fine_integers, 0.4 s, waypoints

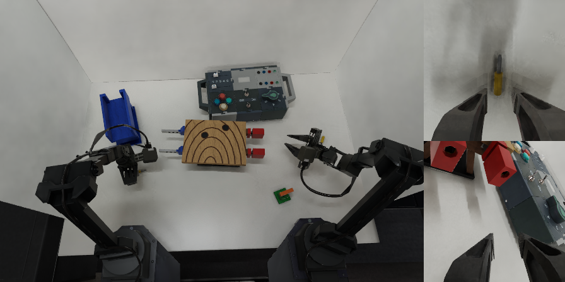R 362 -265 98, 60 67 -43, 74 -26 62, 26. L 287 325 29, 0 -1 -100, -98 -22 0, 25. Camera -20 32 1017, 39 -1 -92, -4 -100 -1
36157,-26549,9830,-18207,-18818,-16572,2648,28654,32539,2860,24484,-19621,84,2534

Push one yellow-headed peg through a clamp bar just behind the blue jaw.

36157,-26529,9831,-18189,-18833,-16572,2636,28729,32531,1452,24450,-19695,103,2407
